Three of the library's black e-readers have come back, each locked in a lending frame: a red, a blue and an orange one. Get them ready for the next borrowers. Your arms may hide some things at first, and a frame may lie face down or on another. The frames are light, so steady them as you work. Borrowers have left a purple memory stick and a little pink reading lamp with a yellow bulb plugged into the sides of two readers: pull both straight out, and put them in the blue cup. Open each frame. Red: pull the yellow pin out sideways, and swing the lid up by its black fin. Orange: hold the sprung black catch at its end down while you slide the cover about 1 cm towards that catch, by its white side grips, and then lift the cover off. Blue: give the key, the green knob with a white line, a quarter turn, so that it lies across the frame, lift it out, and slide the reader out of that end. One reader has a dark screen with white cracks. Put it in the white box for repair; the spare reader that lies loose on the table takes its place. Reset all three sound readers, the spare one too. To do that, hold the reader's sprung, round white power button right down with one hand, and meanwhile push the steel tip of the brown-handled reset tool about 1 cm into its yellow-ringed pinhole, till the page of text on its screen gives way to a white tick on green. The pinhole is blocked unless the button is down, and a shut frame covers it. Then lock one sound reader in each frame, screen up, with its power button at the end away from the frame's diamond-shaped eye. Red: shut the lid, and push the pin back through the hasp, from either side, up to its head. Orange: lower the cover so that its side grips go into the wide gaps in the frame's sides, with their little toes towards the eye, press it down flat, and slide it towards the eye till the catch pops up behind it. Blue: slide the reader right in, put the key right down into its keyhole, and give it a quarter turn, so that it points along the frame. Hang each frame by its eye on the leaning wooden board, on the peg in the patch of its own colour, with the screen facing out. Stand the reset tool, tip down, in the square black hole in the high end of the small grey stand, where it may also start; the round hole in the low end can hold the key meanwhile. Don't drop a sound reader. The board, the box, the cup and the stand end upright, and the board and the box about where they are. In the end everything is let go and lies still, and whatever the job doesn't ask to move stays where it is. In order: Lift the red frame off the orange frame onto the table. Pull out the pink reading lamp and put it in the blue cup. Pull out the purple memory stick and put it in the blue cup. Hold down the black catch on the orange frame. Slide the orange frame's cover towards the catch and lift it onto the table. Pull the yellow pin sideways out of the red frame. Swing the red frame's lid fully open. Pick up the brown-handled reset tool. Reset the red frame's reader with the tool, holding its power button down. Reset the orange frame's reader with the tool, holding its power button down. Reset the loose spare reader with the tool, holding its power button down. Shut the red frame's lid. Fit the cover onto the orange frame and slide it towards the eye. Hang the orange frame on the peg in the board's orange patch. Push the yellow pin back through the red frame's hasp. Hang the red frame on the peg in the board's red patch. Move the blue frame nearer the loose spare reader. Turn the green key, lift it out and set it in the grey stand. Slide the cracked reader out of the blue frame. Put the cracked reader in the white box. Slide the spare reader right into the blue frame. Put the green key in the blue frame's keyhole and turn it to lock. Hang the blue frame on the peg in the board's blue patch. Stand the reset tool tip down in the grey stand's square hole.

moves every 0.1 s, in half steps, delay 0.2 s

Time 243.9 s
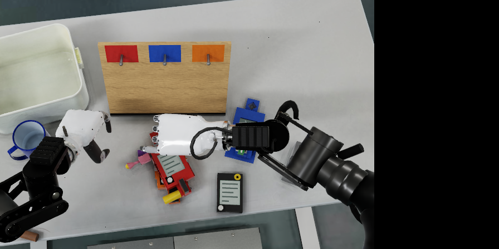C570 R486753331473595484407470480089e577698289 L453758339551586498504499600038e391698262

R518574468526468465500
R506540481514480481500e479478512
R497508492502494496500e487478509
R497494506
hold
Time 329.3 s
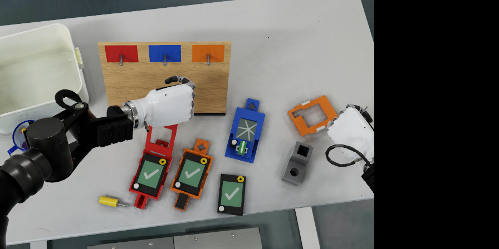C570 R590768346517596524421498562017e611684261 L487749358503588547600499495000e419680285

R494532501500500500523 L492514467490502501500
R494510499500500500523e490496519 L484470448484500502500e464436494
R496498504500498500515e492486519 L474446443484498500500e455416489
R493492509502498500505 L472446441486498500500
R495492508 L471460432484500500500
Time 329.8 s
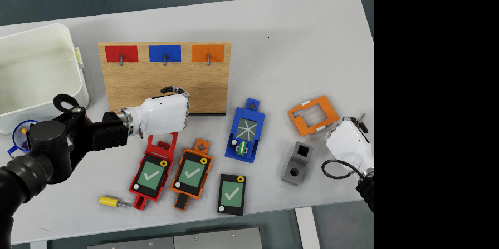C570 R592781345521594526420501560030e607692266 L484755352503591540600500493000e419680285

R496496504 L468472426482500502500
L466488426482498502500
Re492488515 L468498426484498500500
Re490486517 L470514424482500500500
R495492508 L472524426480500500500
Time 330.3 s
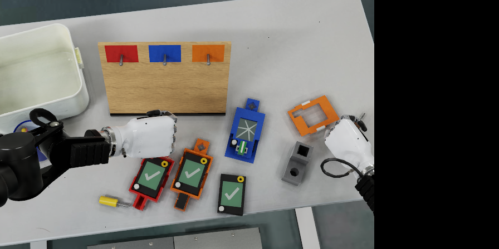C570 R592780346521594526420501560031e607691267 L478749332502597525600500493000e408668279

L474538431480498502500
R502502498 L477550435480498502500
L482558444480498500500
L485562452482500500500
L490558465486500500500
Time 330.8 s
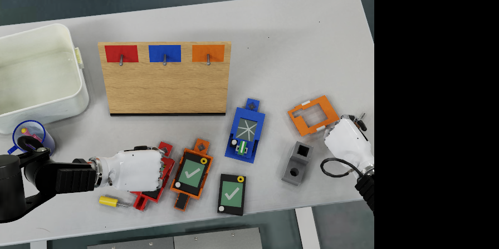C570 R592780346521594527420501560031e606690269 L471758315501600508600500493000e402668275

Re492492513 L493552473492500501500
Re492492513 L496544481
R498496504 L498540486
L499522494
R504502496 L500508496
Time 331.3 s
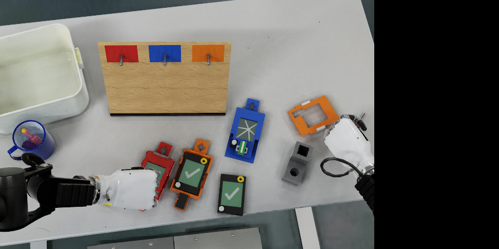C570 R591780347520594527420500560031e605689271 L469771307500600500600500493000e402675276

R504502498
hold
hold
hold
hold
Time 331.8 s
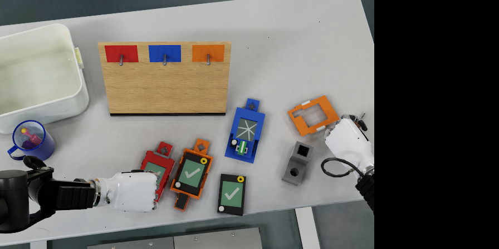C570 R592780346521594527420501560031e605689271 L468773307500600500600500493000e402677277

R498486498 L500490500
R496470496 L500478500
R498464496 L500466502500504502514
R498464498498502502500 L502460502502508504507
R489478509484510516514 L504480504505522511512
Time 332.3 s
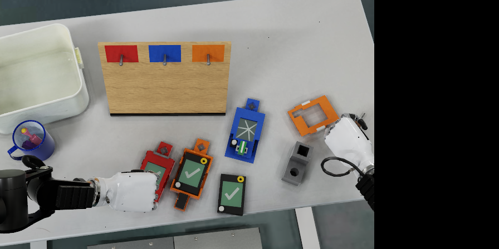C570 R591776346520594527420500560031e605686270 L468770306500600499600500493001e403675277

R479488524474518531514 L504504504506536519512
R470488535472522537518 L506516505506538521520
R466492534469522539514 L508518503504536519516
R466494536469522541518 L506510503503522510508
R468496535469522539514 L506500503502506502500
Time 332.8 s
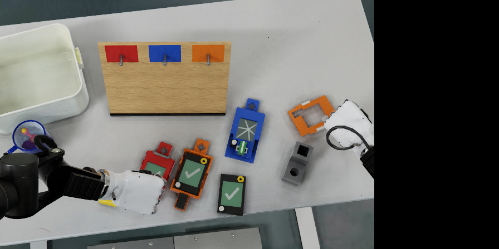C570 R586773349499600505430496571049e605683271 L468770307487599504594514469020e408672280

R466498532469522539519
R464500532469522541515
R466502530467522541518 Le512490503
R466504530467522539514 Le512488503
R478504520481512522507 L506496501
